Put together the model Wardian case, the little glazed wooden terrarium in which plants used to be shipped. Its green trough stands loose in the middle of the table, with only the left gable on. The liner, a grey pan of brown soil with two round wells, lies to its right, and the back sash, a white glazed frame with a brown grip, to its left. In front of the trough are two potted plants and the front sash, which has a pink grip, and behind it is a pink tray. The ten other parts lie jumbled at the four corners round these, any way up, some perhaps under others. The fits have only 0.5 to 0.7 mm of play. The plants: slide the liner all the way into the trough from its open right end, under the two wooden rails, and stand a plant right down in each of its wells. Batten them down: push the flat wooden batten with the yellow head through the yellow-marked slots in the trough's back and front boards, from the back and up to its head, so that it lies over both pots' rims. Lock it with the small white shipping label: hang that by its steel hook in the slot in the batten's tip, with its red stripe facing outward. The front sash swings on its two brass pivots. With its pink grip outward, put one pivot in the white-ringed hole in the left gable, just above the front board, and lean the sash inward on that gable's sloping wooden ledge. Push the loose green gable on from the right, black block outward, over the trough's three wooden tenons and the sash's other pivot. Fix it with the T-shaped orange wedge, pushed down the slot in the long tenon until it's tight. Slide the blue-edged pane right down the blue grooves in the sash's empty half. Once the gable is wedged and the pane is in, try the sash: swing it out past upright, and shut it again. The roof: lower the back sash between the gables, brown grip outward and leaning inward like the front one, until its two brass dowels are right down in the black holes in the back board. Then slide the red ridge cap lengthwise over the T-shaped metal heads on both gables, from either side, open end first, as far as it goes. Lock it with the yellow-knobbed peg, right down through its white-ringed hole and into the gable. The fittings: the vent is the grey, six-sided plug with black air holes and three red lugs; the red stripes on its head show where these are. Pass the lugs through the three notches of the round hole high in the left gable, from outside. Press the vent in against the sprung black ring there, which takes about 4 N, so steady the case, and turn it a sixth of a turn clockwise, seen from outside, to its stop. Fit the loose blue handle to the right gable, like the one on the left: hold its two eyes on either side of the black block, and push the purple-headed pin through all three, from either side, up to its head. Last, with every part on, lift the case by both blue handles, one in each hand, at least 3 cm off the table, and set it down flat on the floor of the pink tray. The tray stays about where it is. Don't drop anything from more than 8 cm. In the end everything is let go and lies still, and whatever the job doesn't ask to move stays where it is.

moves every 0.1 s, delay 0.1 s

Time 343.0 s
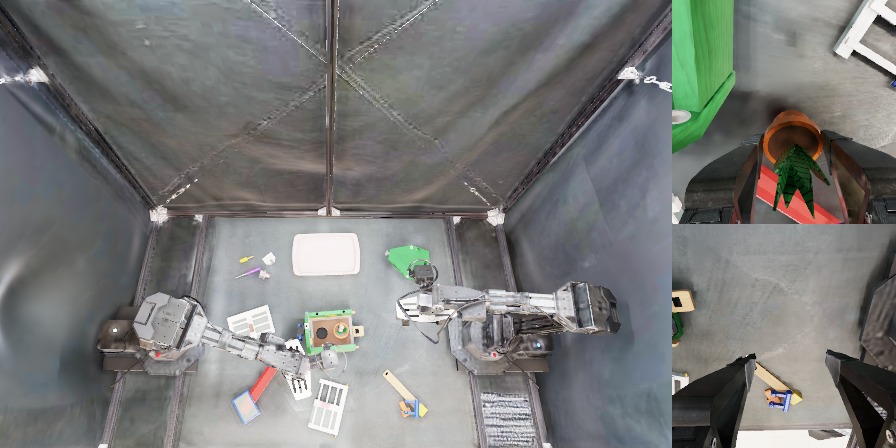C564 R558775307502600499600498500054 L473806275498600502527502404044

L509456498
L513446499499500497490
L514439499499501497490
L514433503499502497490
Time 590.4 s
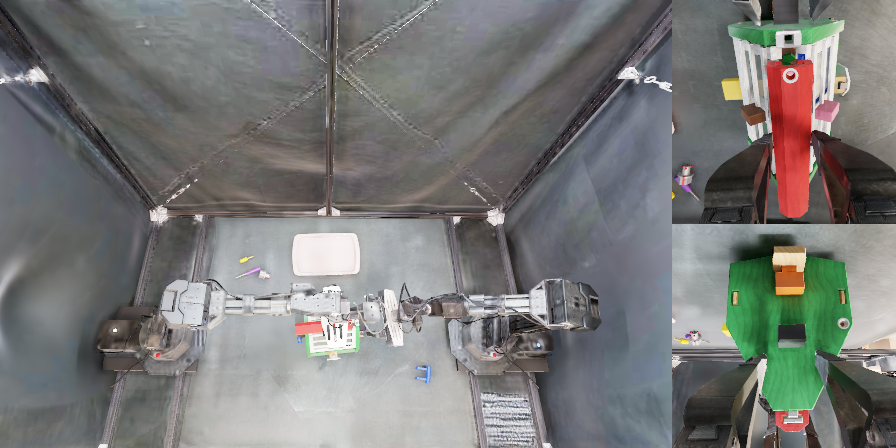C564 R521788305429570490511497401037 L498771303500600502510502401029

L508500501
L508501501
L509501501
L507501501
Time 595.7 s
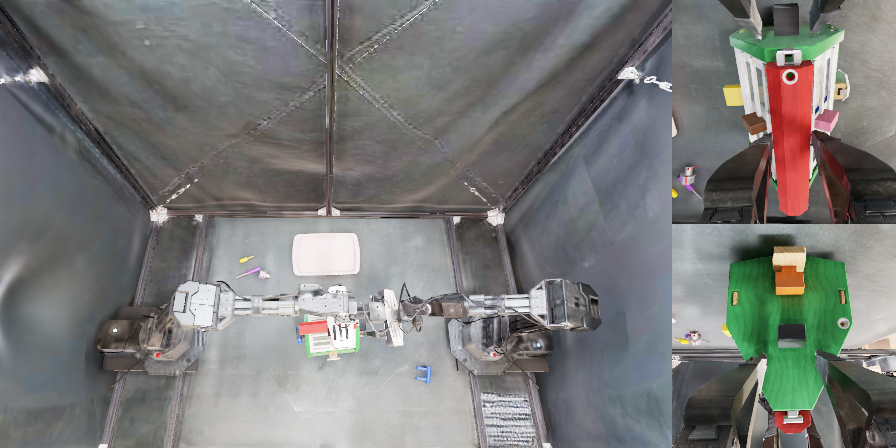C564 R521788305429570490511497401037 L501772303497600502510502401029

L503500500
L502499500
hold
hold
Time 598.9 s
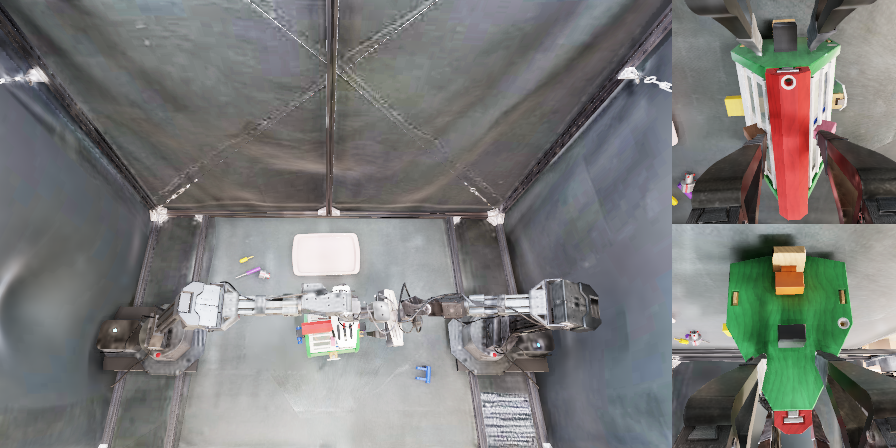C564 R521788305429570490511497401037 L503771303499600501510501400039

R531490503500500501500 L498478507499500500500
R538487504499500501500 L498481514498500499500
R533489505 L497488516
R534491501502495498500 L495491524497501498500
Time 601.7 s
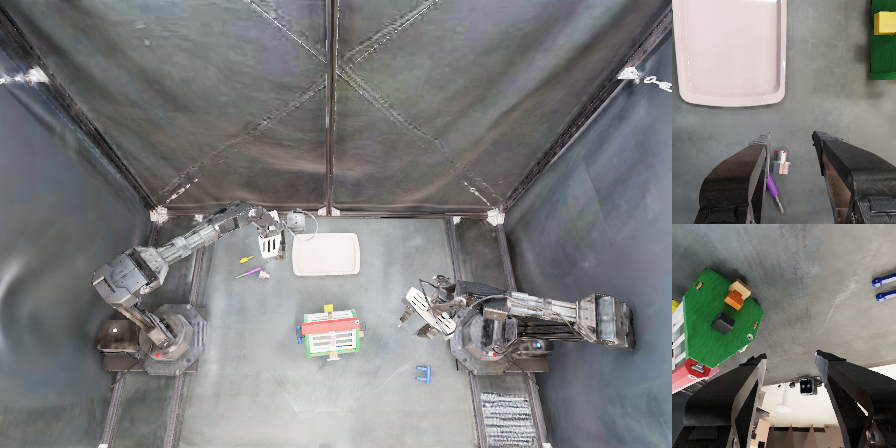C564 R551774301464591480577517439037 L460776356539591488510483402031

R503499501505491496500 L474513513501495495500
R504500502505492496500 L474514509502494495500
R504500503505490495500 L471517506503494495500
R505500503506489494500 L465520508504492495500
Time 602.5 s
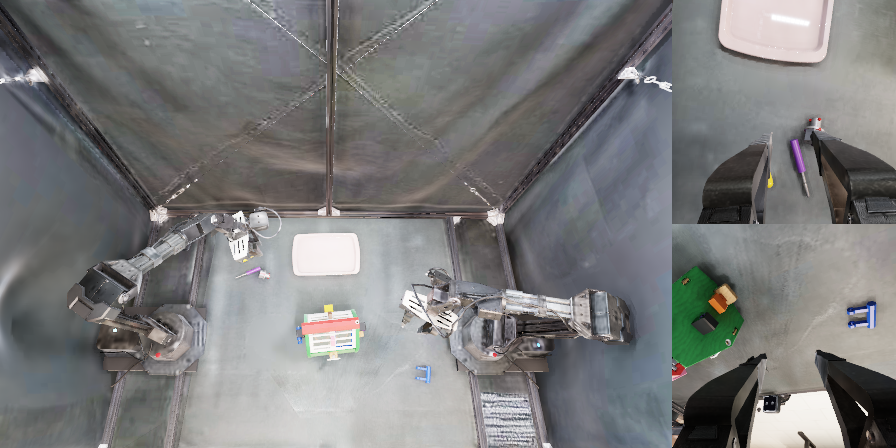C564 R554773302477596485590515459037 L439785362549587503522491403030

R503500503504492496500 L473518502503493498500
R502501503504493496500 L473520500503493499500
R502501504504492496500 L472523497503493500500
R503500503504491496500 L470524497503492501500
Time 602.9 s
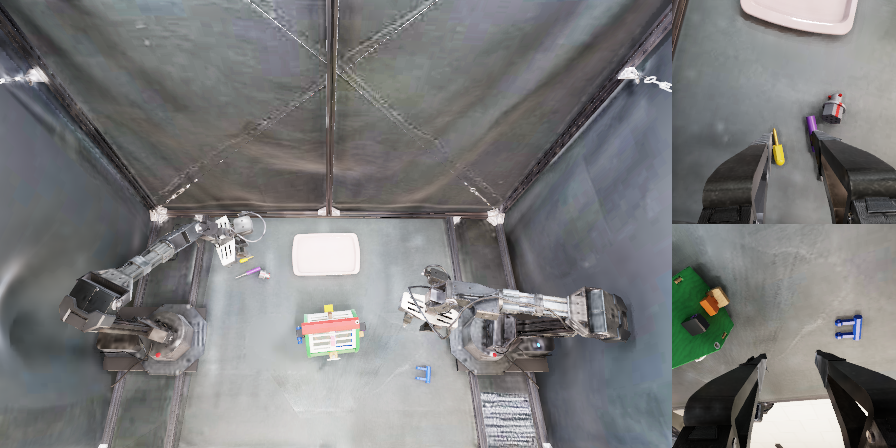C564 R555773303483598487594512469037 L429791363550585513530497405030

R503500504504493496500 L474521497502492501500
R503501504504493496500 L480521495501494501500
R503501504504492496500 L485520495500495501500
R503501504503493496500 L488518495499496501500
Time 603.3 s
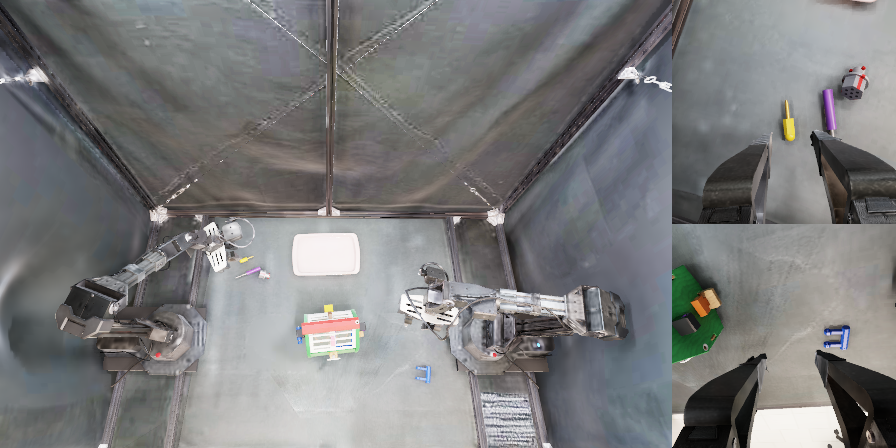C564 R556773303488599490597510477037 L422795362548585520536502407030

R502501504503494496500 L490516495498497501500
R501501503503495497500 L492515495498497501500
R502502504504492496500 L494512495498498501500
R504502506505489494500 L496511495497499501500
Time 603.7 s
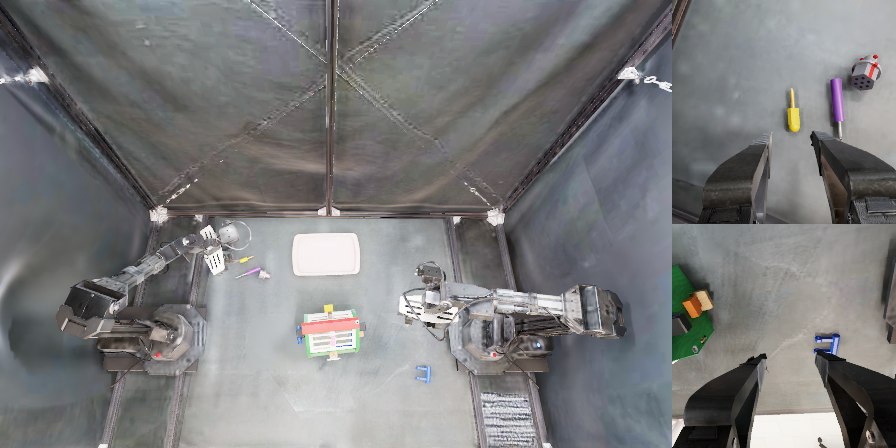C564 R557774304492599492599507484037 L420798362547585524540504408030

R503502505504492495500 L497509495497500501500
R503502505504492495500 L498509495497500501500
R503503505504491494500 L498509495497500501500
R503503504503494495500 L498509495497500501500
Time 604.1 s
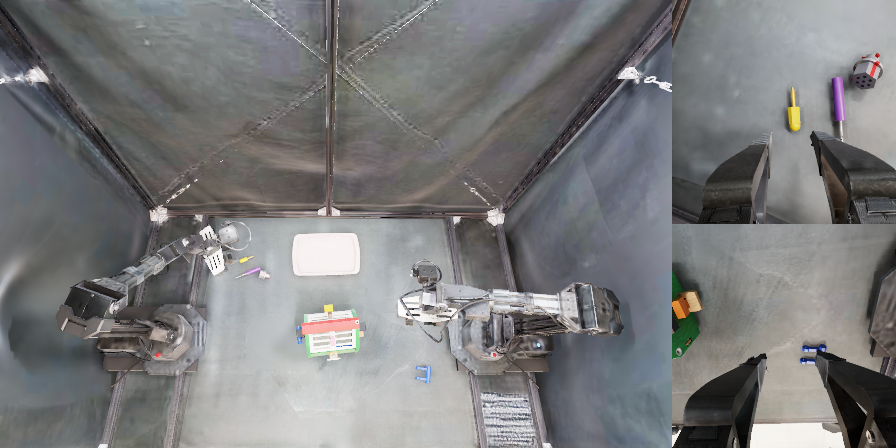C564 R558774306499600496600501495037 L420799362547585524540504408030

R501502503502497498500 L498507496
L499504497
L499502499
hold
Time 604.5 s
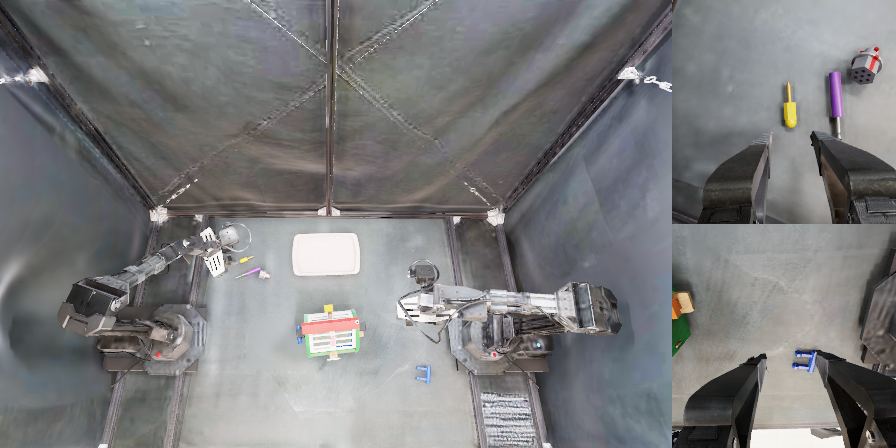C564 R558775306501600498600499499037 L419800361547586522540502408030

hold
hold
hold
hold
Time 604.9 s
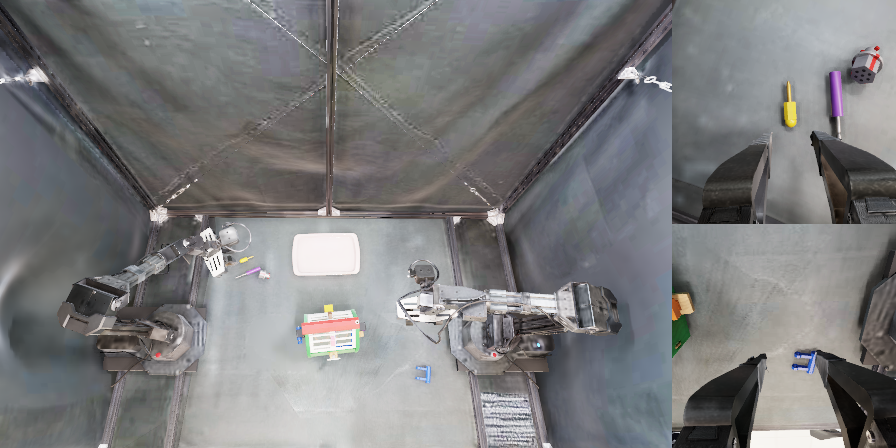C564 R558775307501600499600499499037 L419800361546586522540502408030

hold
L503506501
L506511502500499500500
L508514503
L509513501
L509511500
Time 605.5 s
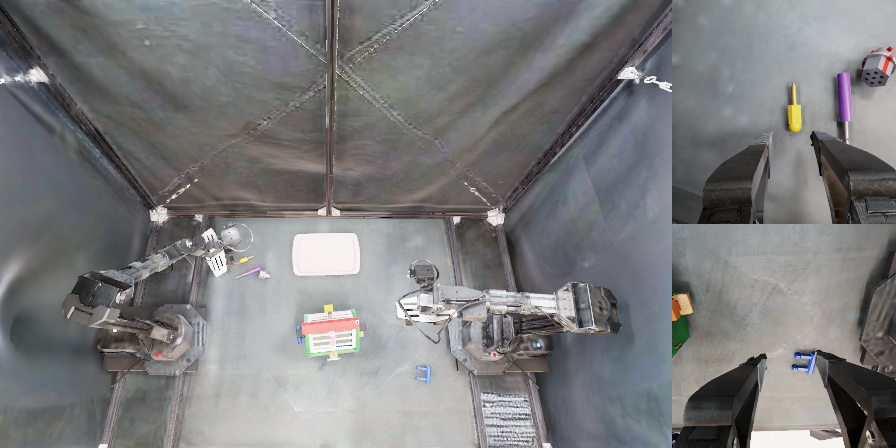C564 R558775307502600499600498499037 L420805362546586523542502409030

L508509499
L506506499
L506506498
L507505500
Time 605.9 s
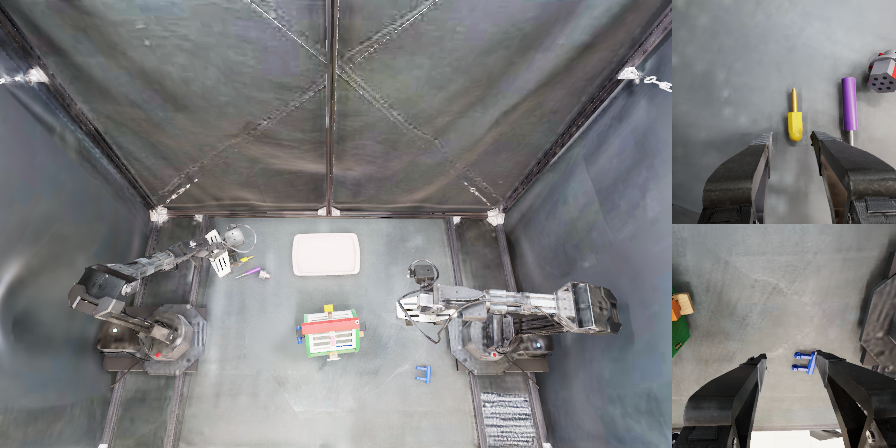C564 R558775307501600499600499499037 L421808363546586523542502409030

L507506500
L507505500
L506503500
L505500500
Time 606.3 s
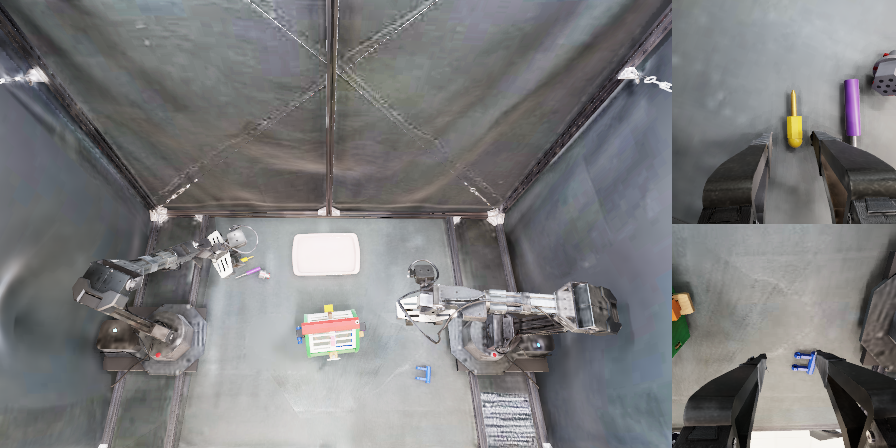C564 R558775307501600499600499499037 L422810363546586522542501409030

L504498500
L504498499
L504498499
L504498499
L503498500
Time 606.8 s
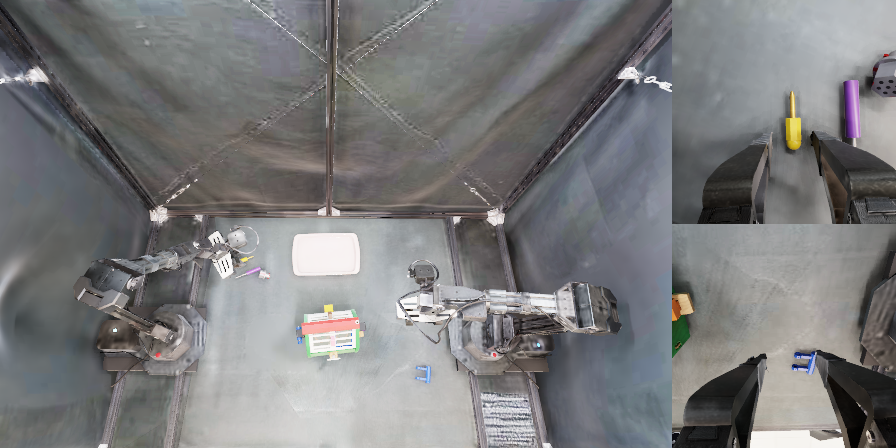C564 R558775307501600499600499499037 L423810362546586522542501409030

L502498501
L501498501
L501498501
L501498501
L501498501
L501499502
hold
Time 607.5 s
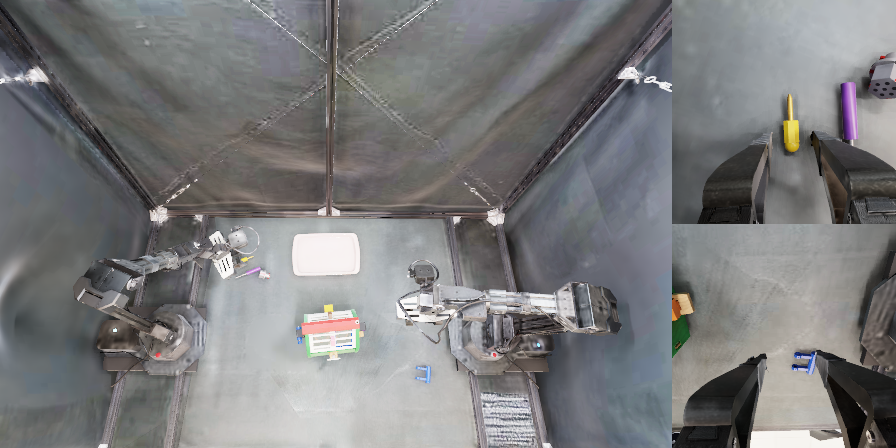C564 R558775307501600499600499499037 L423810362546586522541502409030

hold
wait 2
L500500500500499500470
L500500500500499500470
L500500500500499500484
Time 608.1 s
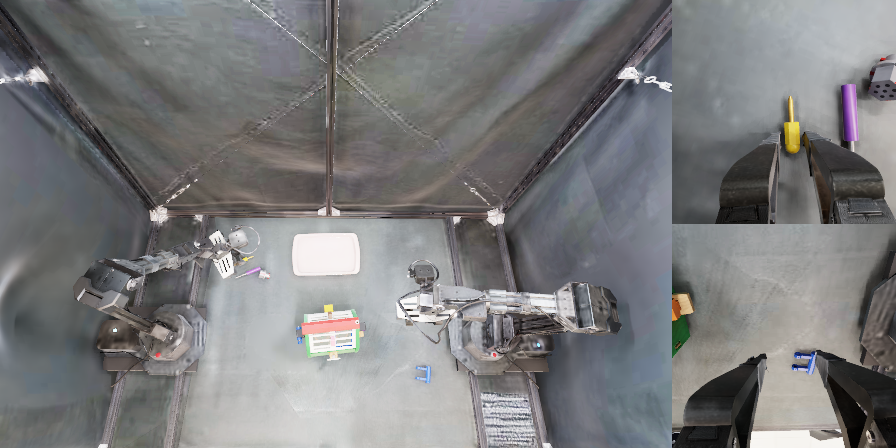C564 R558775307501600499600499499037 L424810363546586522541502409014

L499500499499499500490
L499500499499500500490
L499500500500500500490
hold
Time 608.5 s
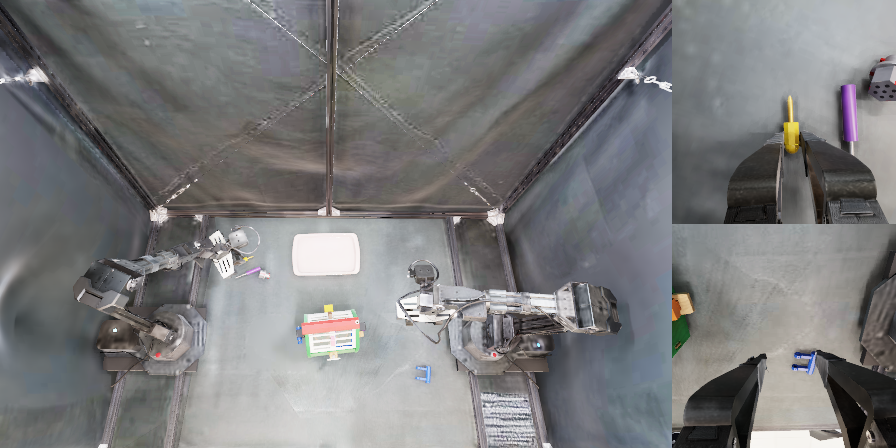C564 R558775307501600499600499499037 L424810362546586522541501409011

hold
hold
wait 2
R498496498499496502500 L500494500
R496493497498493504500 L500488500
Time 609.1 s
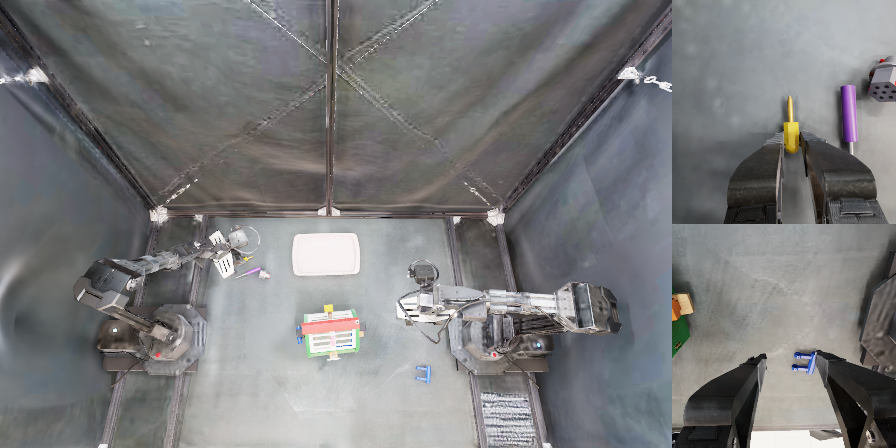C564 R558775307501600499600499500037 L424809363546586522541502409011

R491489494497488508500 L509481501497498497490
R488487492496485511500 L517476504495496495490
R488488492496484512500 L527475506491494493490
R487489493496484512500 L534475506489493492490
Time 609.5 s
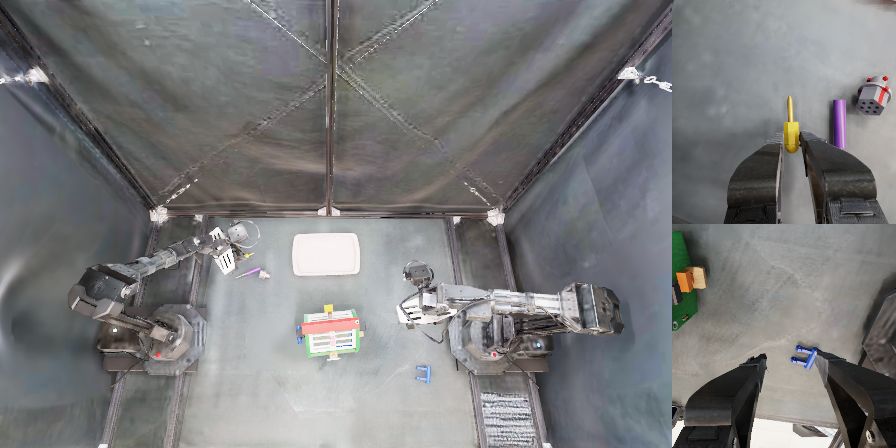C564 R556772304494600495598507518037 L426803363548585521546495411011

R491492496497490509500 L526483504492496494490
R491493496498491509500 L527486502490495494490
R491493496498489510500 L531484502486493494490
R493495496499491508500 L527487501489494495490
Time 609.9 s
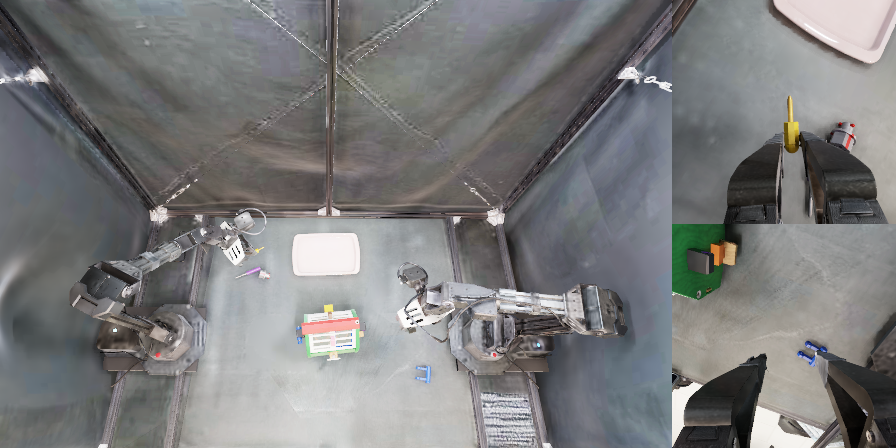C564 R552769302483598490592519534037 L436796365554583515553480417011

R493496497499491508500 L530486500489495495490
R492496495499488510500 L534484499486494495490
R495498496499490508500 L528487499488495496490
R494498496499491509500 L529486497488495496490
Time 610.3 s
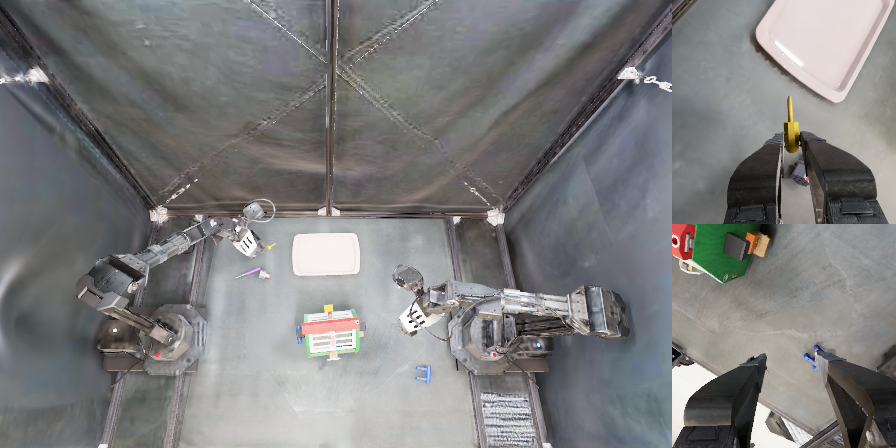C564 R549767300473595486582530549037 L447791365559580506558463428011

R492497495500489511500 L533484496485493496490
R494498497500492509500 L527487497488495497490
R494498496500491509500 L529486494487496497490
R492497496501489511500 L533484493485495497490
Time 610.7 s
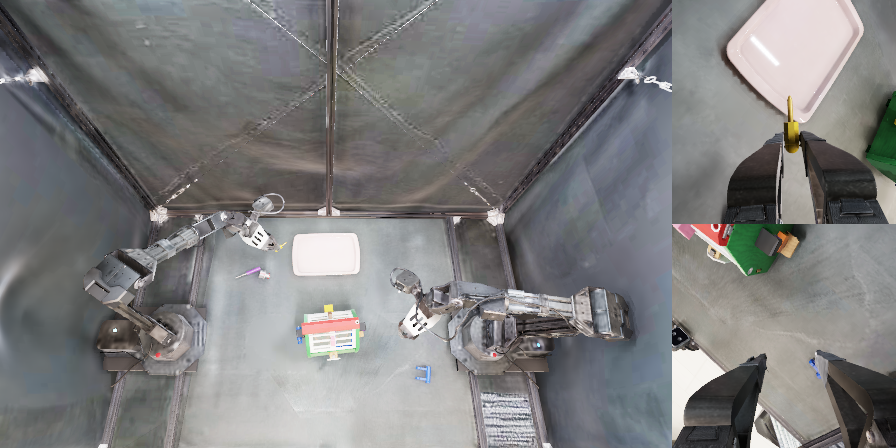C564 R547766298466592484572537559037 L455787365562579499562451438011

R493498497501492509500 L526487495489496498490
R493498497501492510500 L527487492489497498490
R492497496502489512500 L530485490485495499490
R490495496503487515500 L535482487482494499490
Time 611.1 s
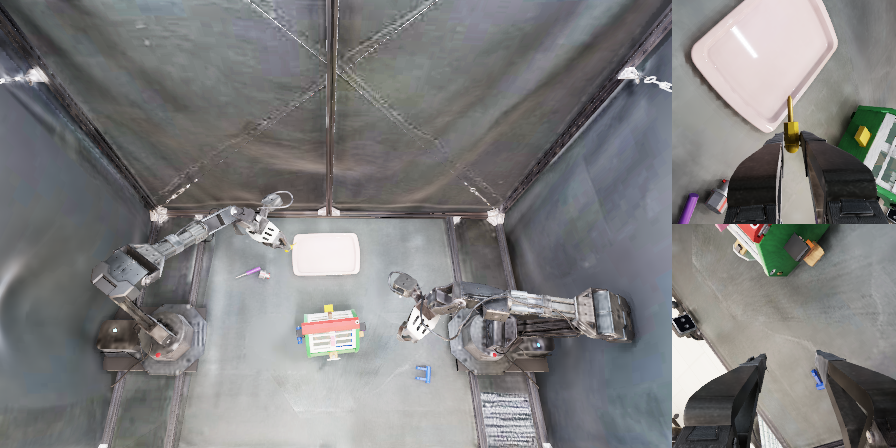C564 R544764296456587480554544572037 L465782363564576490565439454011

R489496497504488516500 L536481485482495500490
R489496498505489516500 L536481483482496501490
R489496499505489516500 L536481481482496501490
R490497500506490516500 L536482479481496502490
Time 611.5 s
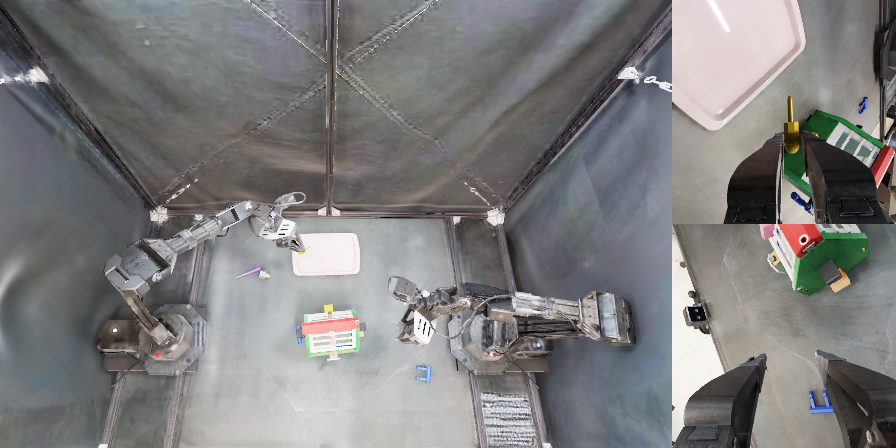C564 R540762295443579477531546583037 L477776358565573477568431475011

R490497502506492516500 L536481477481496503490
R493498502504496511500 L525486483487498502490
R494498503505497511500 L524486481487498503490
R493499504507495513500 L526485479484497505490
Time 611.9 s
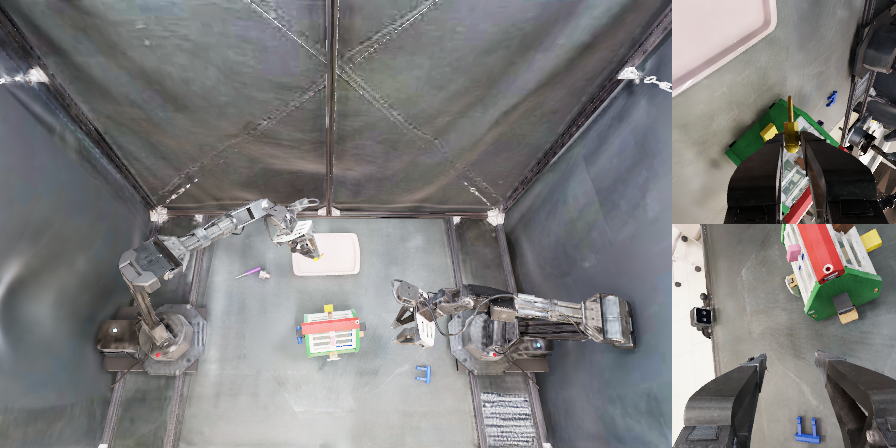C564 R537761295434571477516543589037 L486772352564570467572431491011

R495499504505497510500 L521488483489498504490
R495500506506498510500 L522486478488499504490
R494502508508497512500 L524484476485498506490
R495502507506499510500 L519487480489499504490
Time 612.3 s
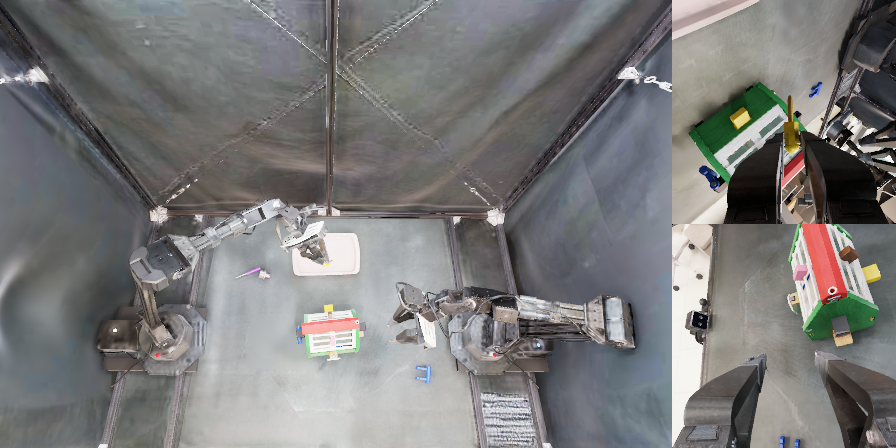C564 R536760295426564479503535594037 L493768346561568458576436507011

R496504510507501510500 L519487477489500505490
R497505513510500511500 L521486473485499508490
R498504511507501508500 L516488479489500505490
R500508515508503507500 L517487475489500506490
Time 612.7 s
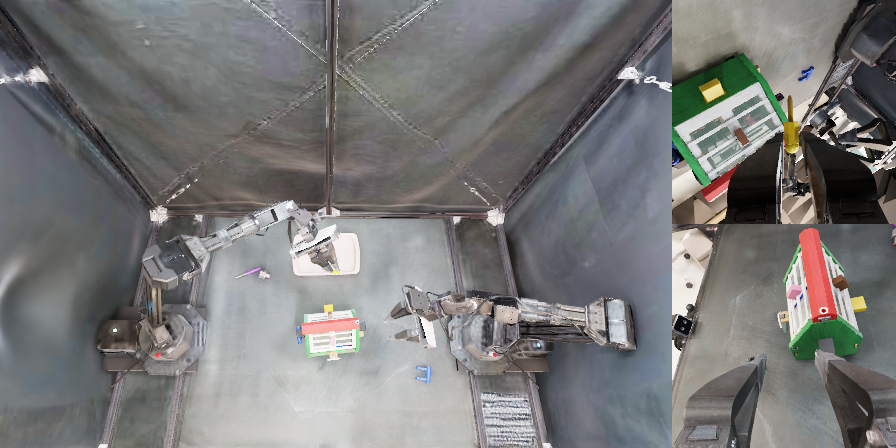C564 R534760298418555484495521598037 L500765338555564447582446519011

R501513519512503508500 L519485471486499509490
R503517522513505507500 L521485464484499512490
R505519521510507504500 L520485459484500513490
R504514514504506501500 L518486459485501514490
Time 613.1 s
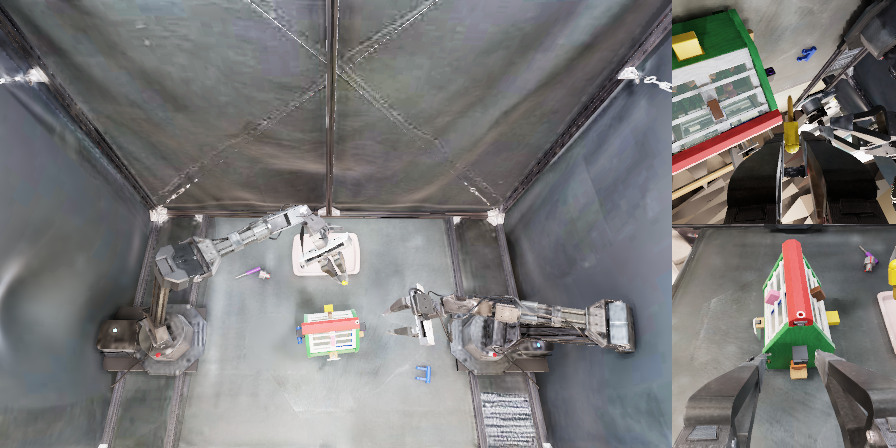C564 R534764303413549493495505600037 L506762330549561439587460530011

R503508508500504500500 L516487460486501514490
R502505504 L510490473491501509490
R502505503 L507491476493501508490
R502504503 L506491478492500508490
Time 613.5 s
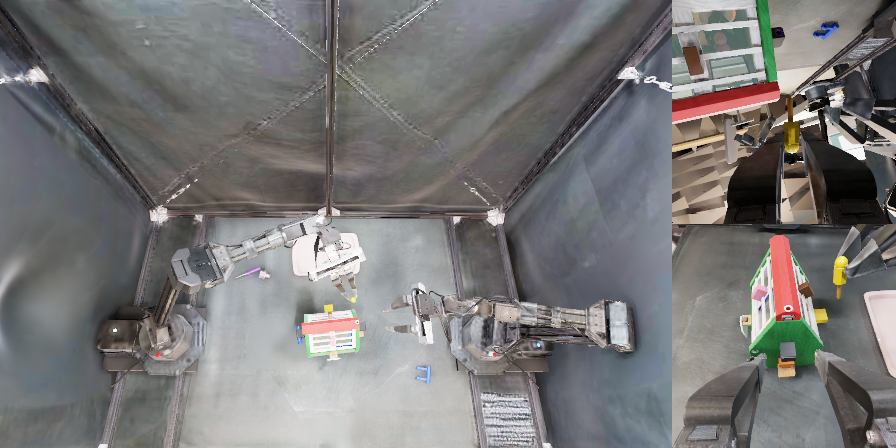C564 R535766305412548497497501600037 L512759318539558429592481535011

R502504503 L506492481494500506490
R501503503 L505493481495501506490
R501502501 L504494481495501506490
L504494483495501506490
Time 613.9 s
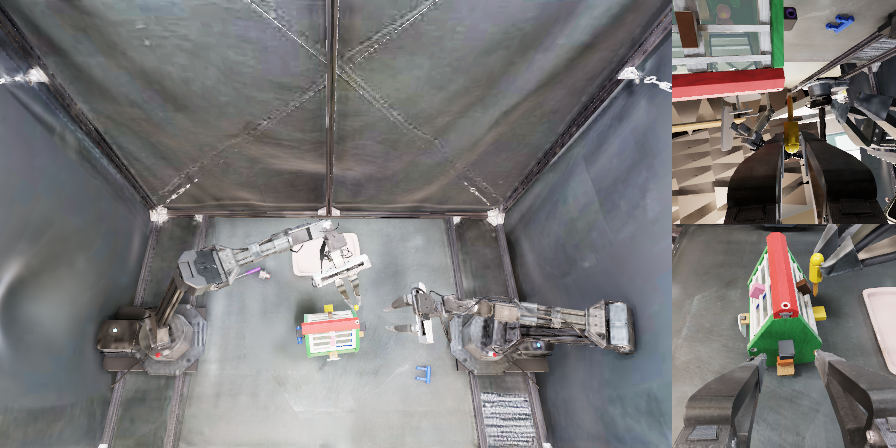C564 R535766306413549498498502600037 L513759313534556425593492536011

L503495486496501504490
L502497489498501502490
L501499492498501501490
L502501493498500501490
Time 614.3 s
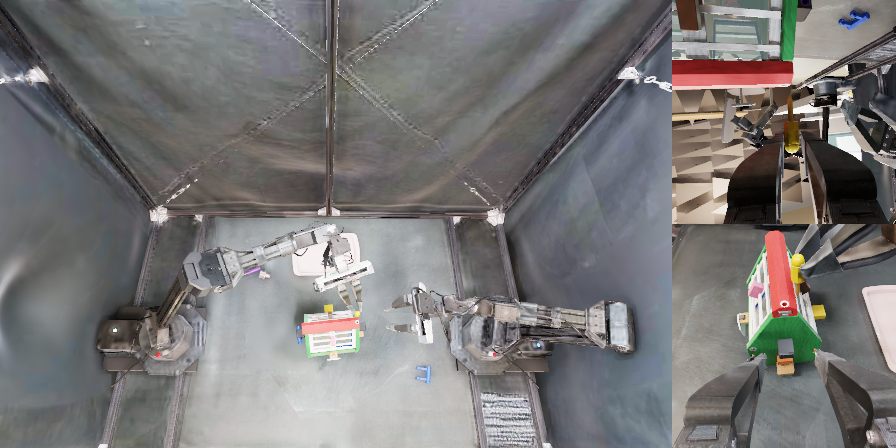C564 R535767306413549498499503600037 L514759310531555423593496536011

L502503493
L501504492498500502490
L500503493
L500501494
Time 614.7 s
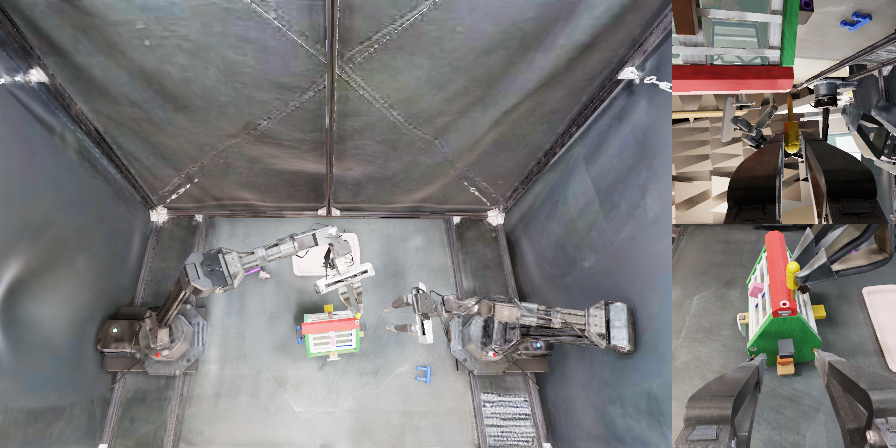C564 R535767306413549498499503600037 L515761310531555422593498536011

L500499495
L500498496
L500498496
L499498496
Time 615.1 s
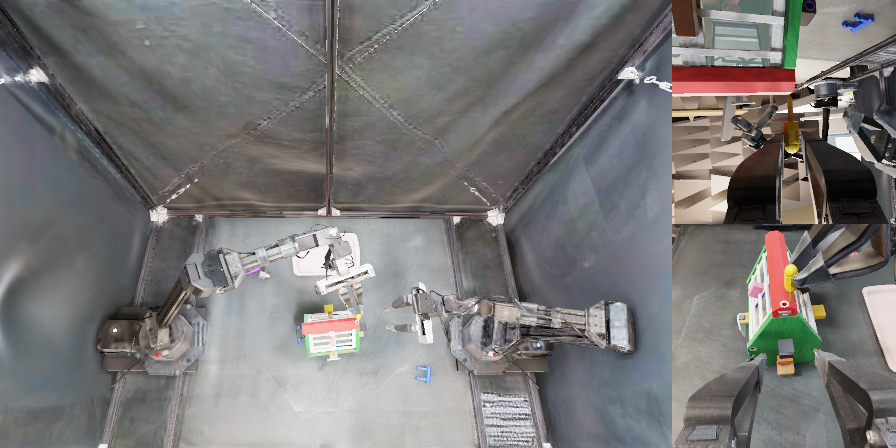C564 R535767306413549498499503600037 L515761309531555422593499536011

L499499498
L499498499
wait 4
L500498499
L500498500
hold
hold
hold
L500498499
L500499496501501500490
L500499497
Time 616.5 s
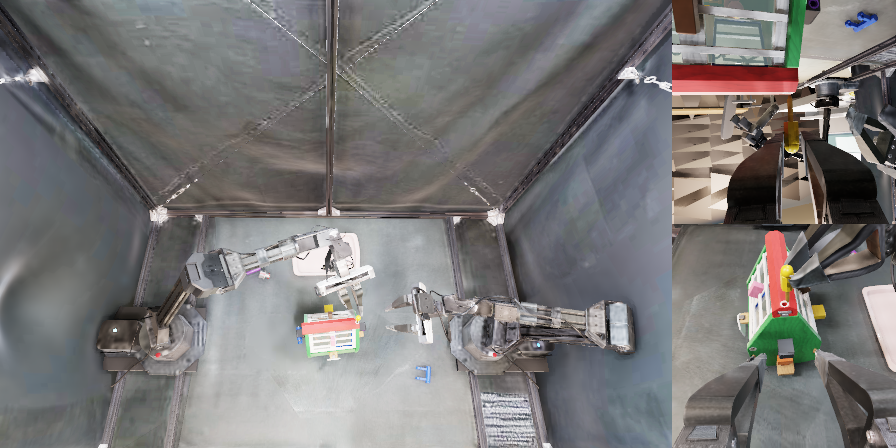C564 R535767306413549498499503600037 L515761308530554422593500536011

L499498497
hold
L500497502
L500497502
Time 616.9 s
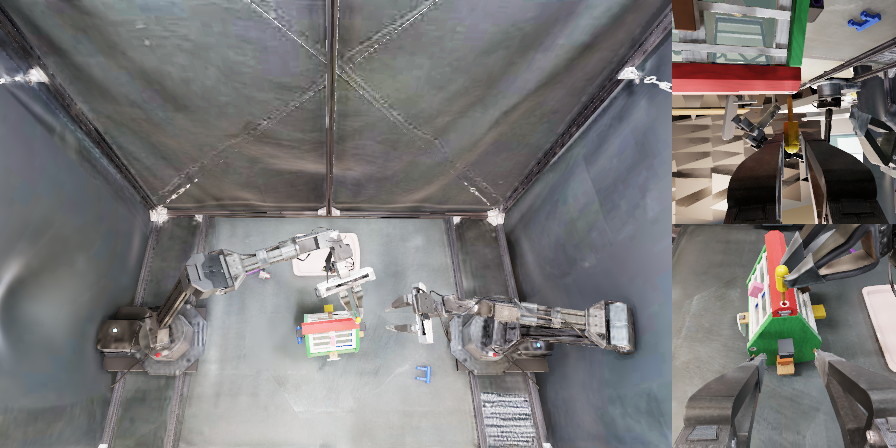C564 R535767306413549498499503600037 L515761307529555422594500535011

L500498502
hold
L500498500
L500498501
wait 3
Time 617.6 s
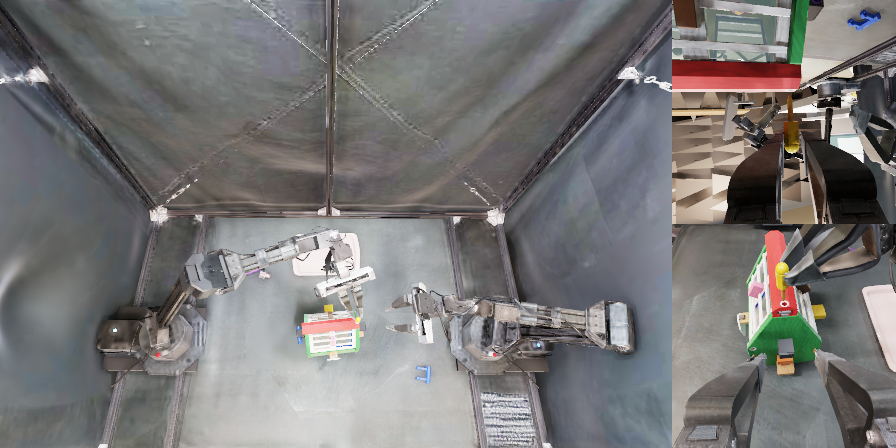C564 R535767306413549498499503600037 L515761307529555422594500535011

L500501502499500499490
L501501503498500499490
L501502503497500499490
L501504502496500499490
L500508503
L500512504
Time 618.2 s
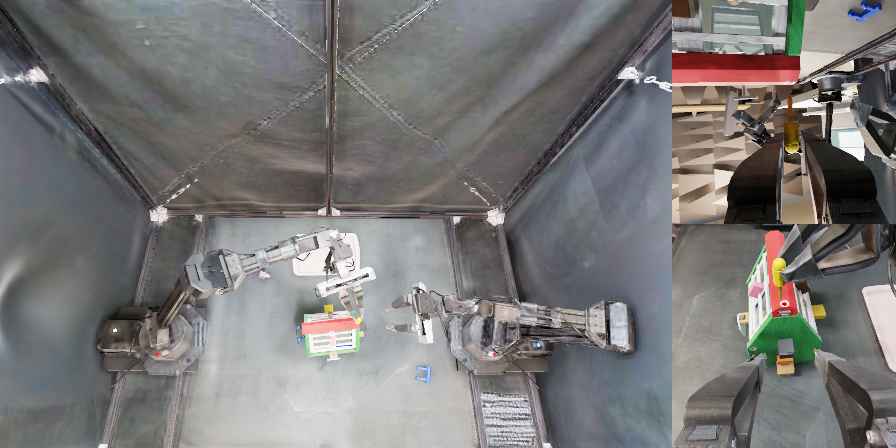C564 R535767306413549498499503600037 L515760307530552420594498534011

L500512505
L500510504
L501511504
L501510503
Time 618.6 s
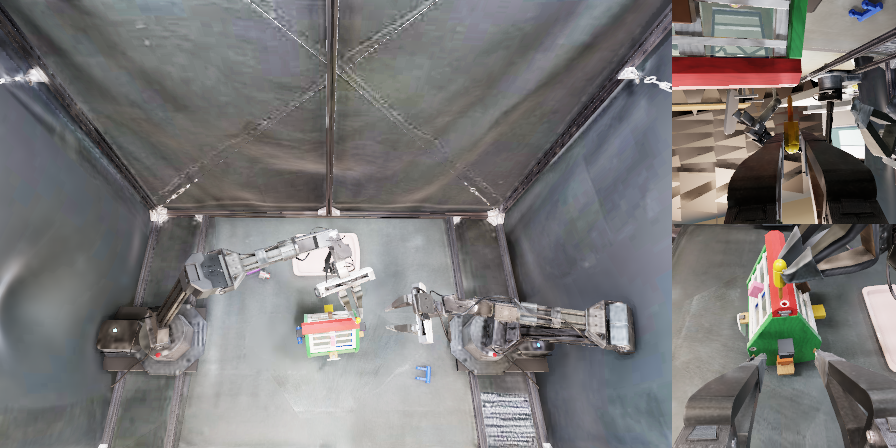C564 R535767306413549498499503600037 L515760307530552420594498534011

L501510504
L501510503
L500508503
L500506503
L500503502
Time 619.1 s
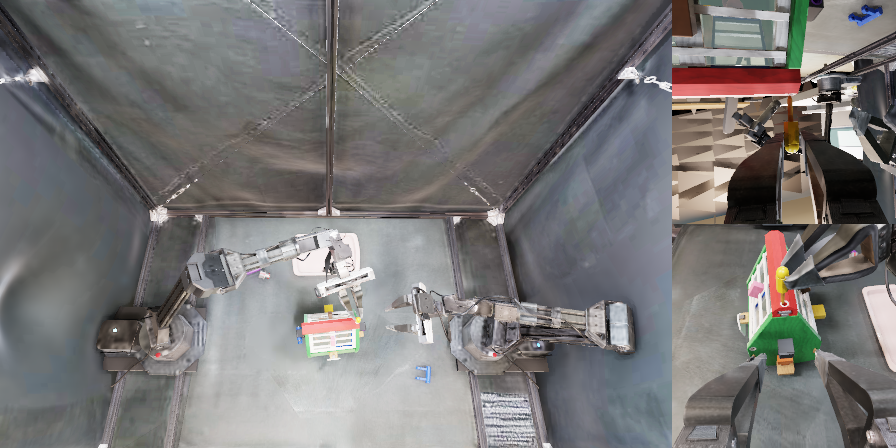C564 R535767306413549498499503600037 L515762308530551420594499535011

hold
hold
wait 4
L500504499503500501490
L500507499504500501490
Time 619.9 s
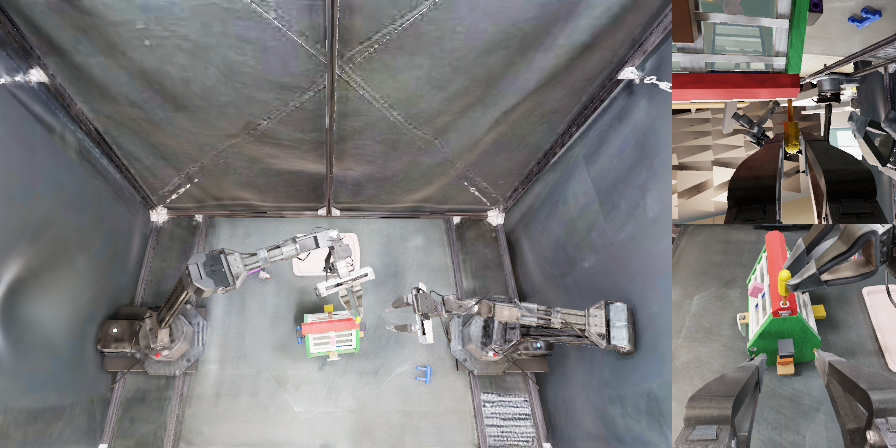C564 R535767306413549498499503600037 L515763308530552420594500535011

L500510497505500501490
L500507498505500501490
L500506499504500500490
L500506499
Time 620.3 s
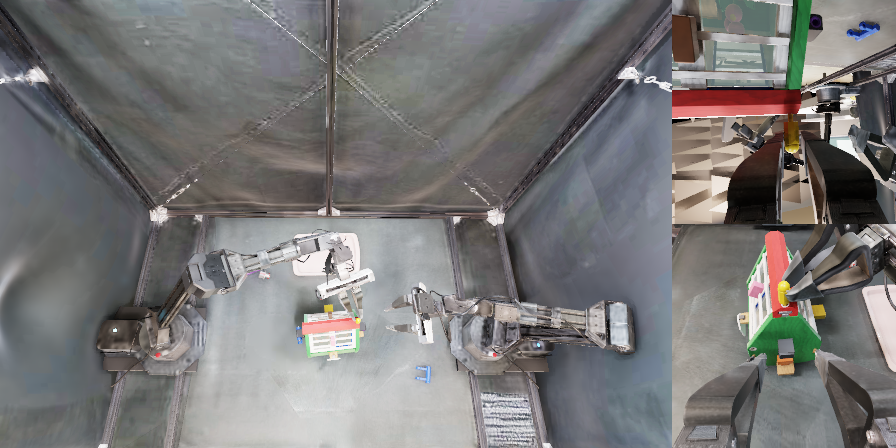C564 R535767306413549498499503600037 L515766308530555422594500535011

L500506500
L500504499
L500503499
L499502500
